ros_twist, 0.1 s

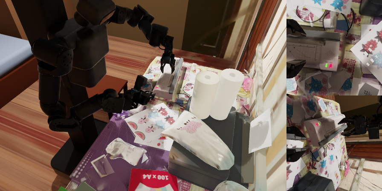R 318 82 176, 31 85 -43, 94 -35 0, 18. L 329 352 164, 5 -6 -100, -98 -17 -4, 52. Camera 600 -723 961, -28 68 -68, 92 38 0

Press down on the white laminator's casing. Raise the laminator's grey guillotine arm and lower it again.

right_twist: {linear: {x: -0.019, y: 0.240, z: -0.091}, angular: {x: -0.01, y: 0.00, z: 0.21}}
right_gripper: {position: 0.008}
left_twist: {linear: {x: 0.020, y: -0.026, z: -0.021}, angular: {x: 0.14, y: 0.14, z: -0.24}}
left_gripper: {position: 0.046}
